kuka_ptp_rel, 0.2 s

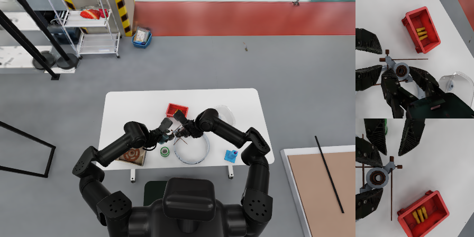R joints -67 -27 69 -92 -98 68 -38, 475 2 108, 29 29 -91, 71 -71 0, 42. L joints -51 45 -57 -114 83 63 26, 455 60 120, 40 -41 -82, -71 -70 0, 24. Camera 69 41 1227, 41 -2 -91, -2 -100 2

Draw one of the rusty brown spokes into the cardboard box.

R: GRIP(0.0)
L: PTP_REL {A1 0.07, A2 -0.61, A3 -0.45, A4 0.75, A5 -1.01, A6 -0.37, A7 -0.49}
L: GRIP(22.8)
